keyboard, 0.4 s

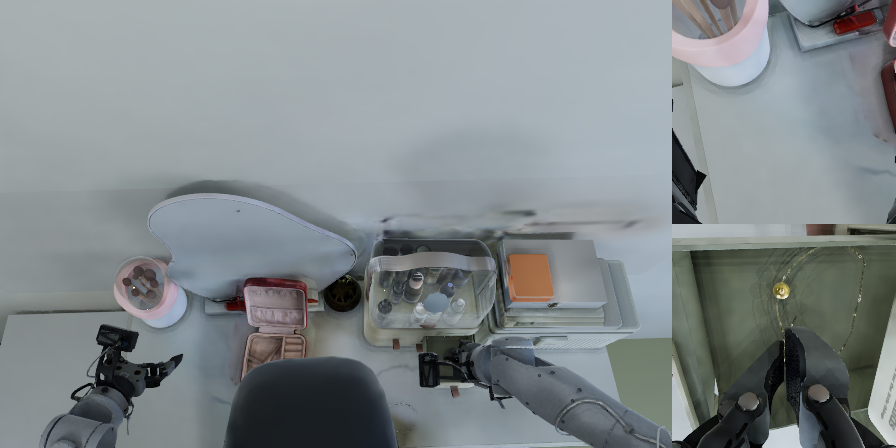R 261 1208 265, -25 94 25, -1 -26 96, 0. L -387 1097 265, 18 59 79, 98 -1 -22, 121. Camera 1299, 0 89 45, 100 0 0

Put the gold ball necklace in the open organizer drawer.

R> z18
